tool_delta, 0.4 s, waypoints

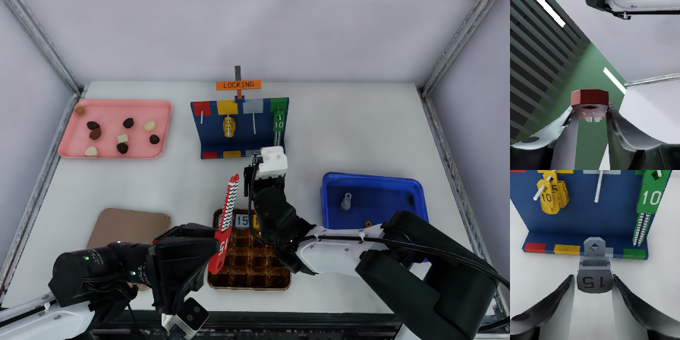R 9 606 354, -15 10 98, 99 2 15, 31. L -48 381 104, 92 -35 -16, 37 69 62, 26. Camera 737, 0 87 49, 100 0 0

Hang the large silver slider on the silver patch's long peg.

R507499529491510499489 L500500500500500500474
